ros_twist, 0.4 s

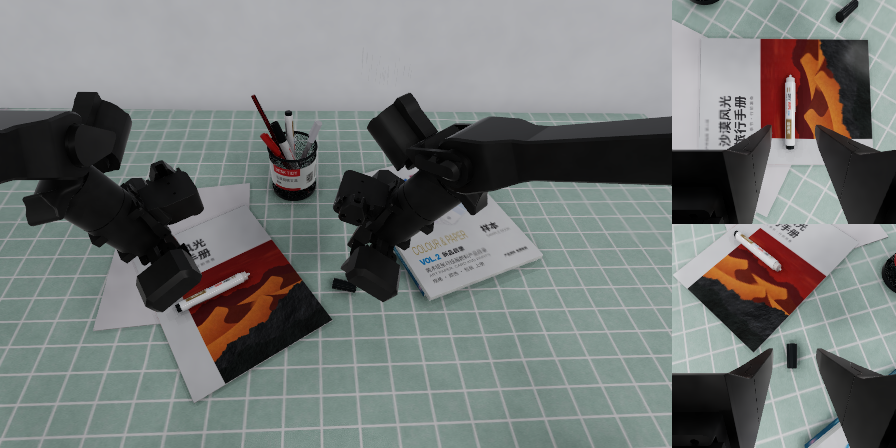R 332 -1 89, 15 50 -85, 95 -31 -1, 40. L 326 224 95, 18 -35 -92, -87 -49 2, 40. Camera -25 69 543, 67 -9 -73, -9 -100 4

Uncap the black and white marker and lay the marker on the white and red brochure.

finished: true
